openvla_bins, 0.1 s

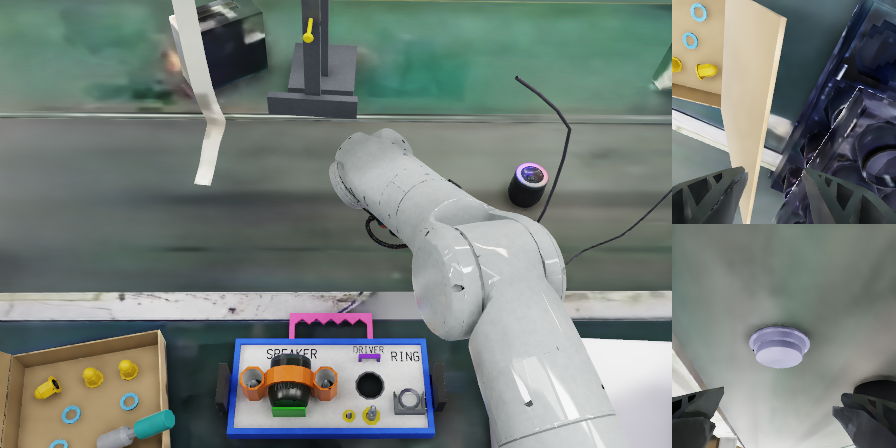R 228 14 973, 70 36 62, -8 -81 58, 68. L -550 161 611, 1 27 96, -93 36 -10, 31. Camera 855, 1 -58 -81

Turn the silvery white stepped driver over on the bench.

129 129 129 128 128 128 222 128 128 128 128 128 128 97
